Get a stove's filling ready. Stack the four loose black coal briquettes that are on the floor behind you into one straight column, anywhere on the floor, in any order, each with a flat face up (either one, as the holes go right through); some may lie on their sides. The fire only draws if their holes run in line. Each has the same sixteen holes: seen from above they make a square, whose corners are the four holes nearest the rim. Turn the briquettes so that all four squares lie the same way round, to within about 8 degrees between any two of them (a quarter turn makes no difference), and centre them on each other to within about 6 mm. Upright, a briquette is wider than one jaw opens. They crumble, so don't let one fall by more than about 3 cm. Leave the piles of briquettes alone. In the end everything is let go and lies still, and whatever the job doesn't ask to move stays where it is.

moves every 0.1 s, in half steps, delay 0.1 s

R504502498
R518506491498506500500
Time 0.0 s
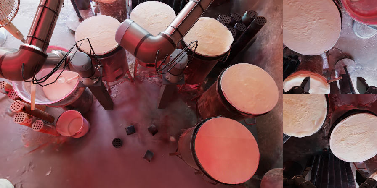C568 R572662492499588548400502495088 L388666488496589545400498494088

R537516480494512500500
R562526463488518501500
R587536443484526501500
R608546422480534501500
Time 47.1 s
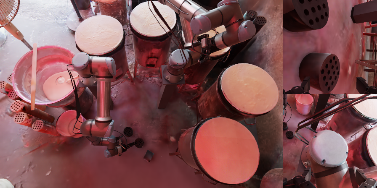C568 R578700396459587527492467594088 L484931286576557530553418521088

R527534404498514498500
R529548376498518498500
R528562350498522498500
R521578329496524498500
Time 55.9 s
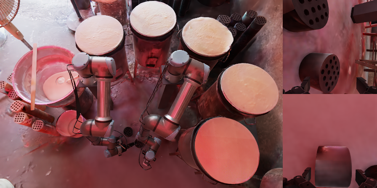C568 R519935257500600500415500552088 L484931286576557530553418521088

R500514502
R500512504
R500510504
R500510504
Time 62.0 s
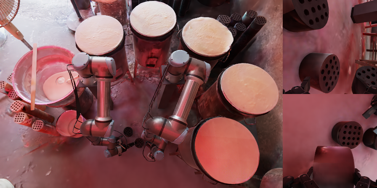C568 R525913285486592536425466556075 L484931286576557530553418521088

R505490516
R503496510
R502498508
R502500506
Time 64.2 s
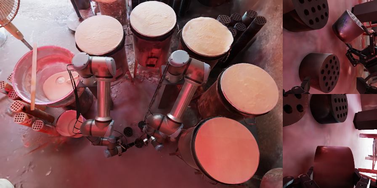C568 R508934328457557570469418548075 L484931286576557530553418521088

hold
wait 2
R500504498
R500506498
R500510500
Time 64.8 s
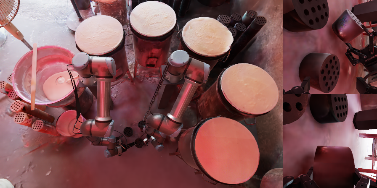C568 R508935329457557570469418548075 L484931286576557530553418521088

R500510500
R500510500
R500510500
R502508500
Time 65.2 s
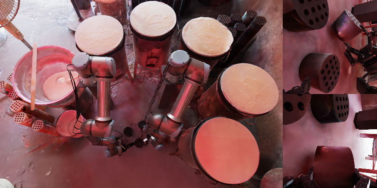C568 R508936329457557570469418548075 L484931286576557530553418521088

R502508500
R502508500
R500508498
R500508498
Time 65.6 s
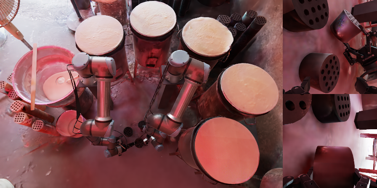C568 R508937329457557570469418548075 L484931286576557530553418521088

R500508498
R500508500
R502508500
R502508500
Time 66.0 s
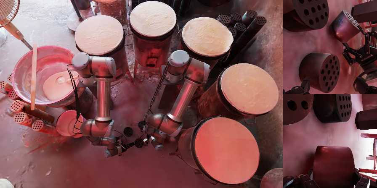C568 R508938329457557570469418548075 L484931286576557530553418521088

R500508500
R500506498
R500504498
hold
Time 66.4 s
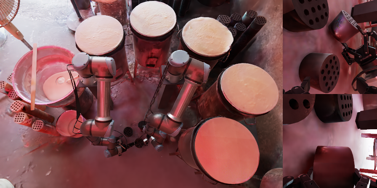C568 R508939329457557570469418548075 L484931286576557530553418521088

hold
hold
R502502500500500500514
R502502500500500500514
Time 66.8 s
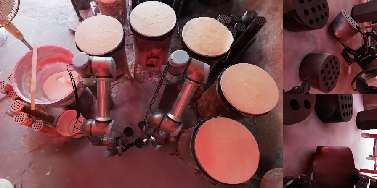C568 R508939329457557570469418548075 L484931286576557530553418521088

R504510496500500500514
R506518492500500500514
R509526485498500500511
R511530483
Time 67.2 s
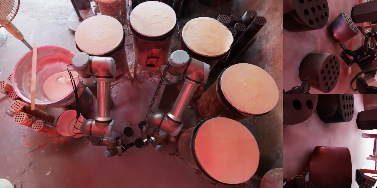C568 R509940328457557570469418548088 L484931286576557530553418521088

R513532481
R513534481
R517528477
R519522473
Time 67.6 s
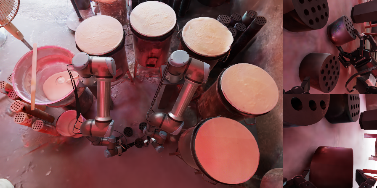C568 R510944326457558569469418549088 L484931286576557530553418521088

R520514469
R522508467
R520496469
R519486473
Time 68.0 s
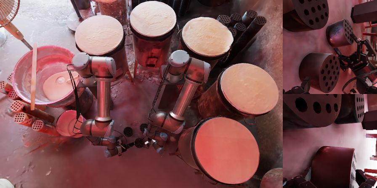C568 R513946322457558569469418549088 L484931286576557530553418521088

R515476477
R511466477
R507460482
R507458486
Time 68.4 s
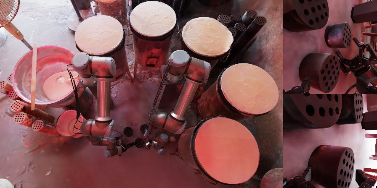C568 R515943320457557570469418548088 L484931286576557530553418521088

R505458488
R505458488
R505458488
R505456488
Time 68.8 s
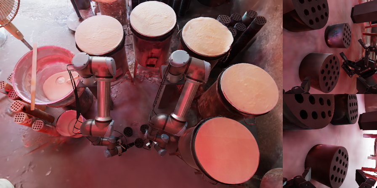C568 R515939319457557570469418548088 L484931286576557530553418521088

R503456488
R503456488
R503466490
R502476492
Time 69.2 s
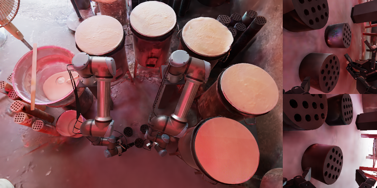C568 R516933318457557570469418548088 L484931286576557530553418521088

R502486494
R500492496
R500496496
hold
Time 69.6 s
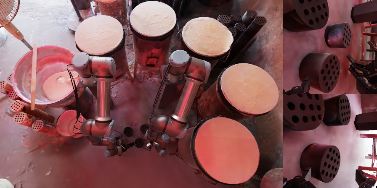C568 R516931317457558570469418548088 L484931286576557530553418521088

hold
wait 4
L498500500502502502500
L494498500508506508500
L488496501517514513500
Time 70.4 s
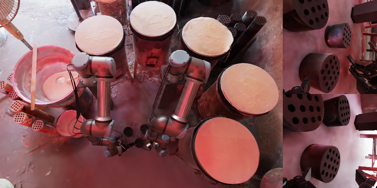C568 R516931317457558569469418549088 L484931286576557530553418521088

L482492499525524521500
L476488497535534526500
R500500504 L470484498542542532500
L466480496546548536500
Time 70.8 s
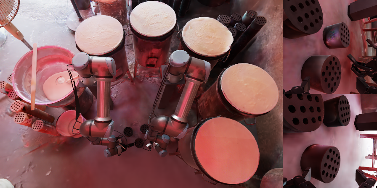C568 R516931316457558569469418549088 L482930287574560529561421508088

L462478496548552537500
L462478498546554538500
L464478498542550534500
L470480498536544528500
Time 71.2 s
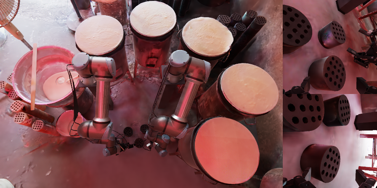C568 R516931317457558569469418549088 L478928287570566526571434476088

L478484497527534521500
L484488497517522513500
L490494497510514507500
L494496496504508504500
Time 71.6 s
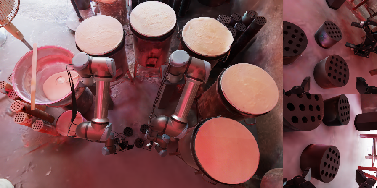C568 R516931317457558570469418549088 L475926287568569524572444460088

L496498496
L498498496
hold
L488502497502502504500
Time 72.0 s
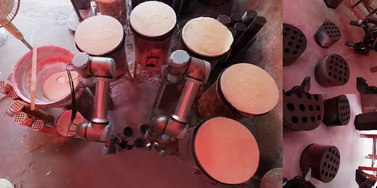C568 R516931317457558569469418549088 L475926286568570524572445458088

L460510492509512514500
L419522488517526525500
L371532485528542541500
L329540485537556552500
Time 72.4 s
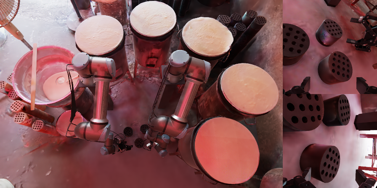C568 R516931317457558569469418549088 L469927285564573522572452451088

L295542487541568562500
L279540494542576566500
L280534500540578564500
L304526507533570556500
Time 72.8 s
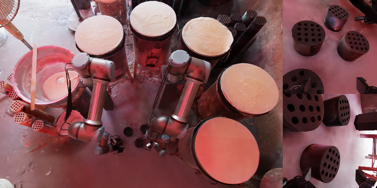C568 R516931317457558569469418549088 L444932283550585520563480425088

L346518508526556543500
L398510507518538529500
L440506505511522517500
L470502504504510508500
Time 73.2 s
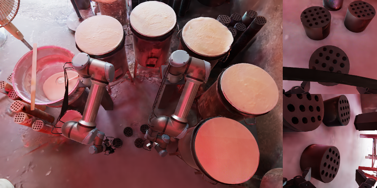C568 R516931317457558569469418549088 L427934284539590519547498412088

L486502503502504504500
L494502502
hold
hold
